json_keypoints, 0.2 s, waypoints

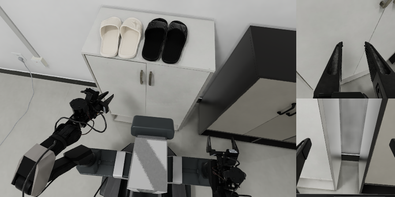R 121 -328 -218, 100 2 -1, 2 -100 0, 106. L 263 217 -142, 85 -46 -26, -45 -89 9, 30. Camera -113 10 576, 46 3 -89, 9 -100 2
{"right": {"points": [1.4, -331.0, -217.3, 119.9, -265.2, -217.9, 122.8, -391.2, -218.5]}, "left": {"points": [160.6, 271.2, -110.4, 251.4, 194.3, -139.9, 273.9, 238.7, -144.2]}}

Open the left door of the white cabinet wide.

{"left": {"points": [182.9, 212.4, -95.2, 275.2, 138.9, -127.2, 295.5, 180.3, -130.0]}}
